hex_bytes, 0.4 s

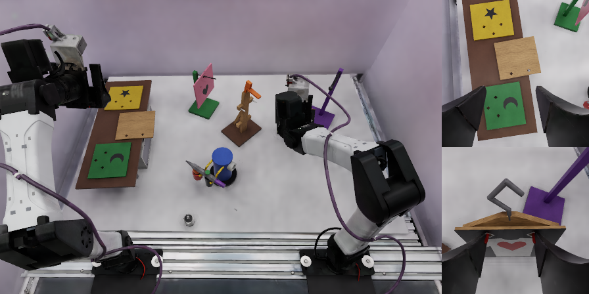R 235 687 586, 32 35 88, 94 -20 -26, 59. L -342 489 483, 8 58 81, 100 -1 -9, 64. Camera 827, -2 84 54, 100 3 0

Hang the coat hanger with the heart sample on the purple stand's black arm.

7E59E86F35B5AB2A0CC83800800800800800800444
